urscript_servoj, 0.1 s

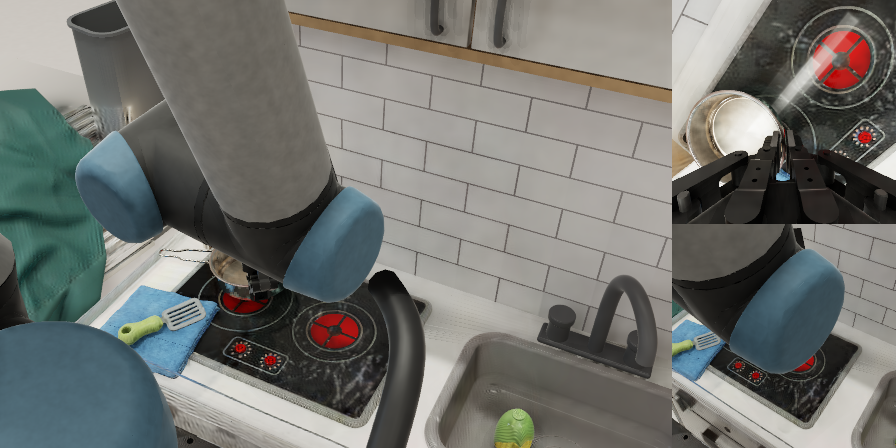R joints -192 -80 151 -169 -83 42, 357 91 45, 14 10 -98, -79 -58 -18, 5. Camera -151 -222 581, 73 32 -61, 40 -92 0
servoj([-3.3572, -1.3878, 2.6389, -2.9413, -1.4403, 0.7282])
rq_move(239)

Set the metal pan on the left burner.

servoj([-3.3561, -1.3567, 2.6465, -2.9749, -1.4410, 0.7288])
rq_move(255)
